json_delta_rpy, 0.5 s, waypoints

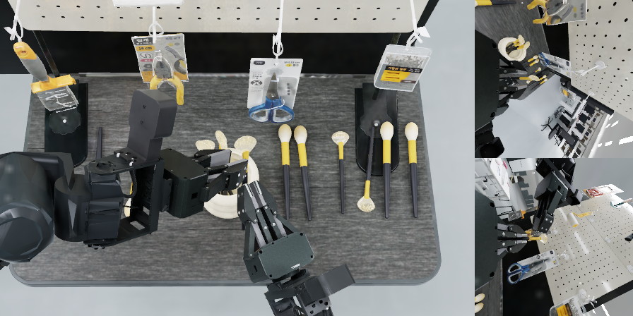R 452 -12 258, 86 44 25, 50 -81 -30, 7. L 471 19 313, 50 -67 -55, -57 -73 38, 26. Camera 132 -9 1143, 39 2 -92, 5 -100 0

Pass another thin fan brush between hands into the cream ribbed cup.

{"right": {"position": {"x": -0.1, "y": 0.1, "z": 0.3}, "grip": 0.00}, "left": {"position": {"x": 16.5, "y": -21.7, "z": -29.2}, "rotation": {"roll": -0.1, "pitch": 0.0, "yaw": 0.1}}}
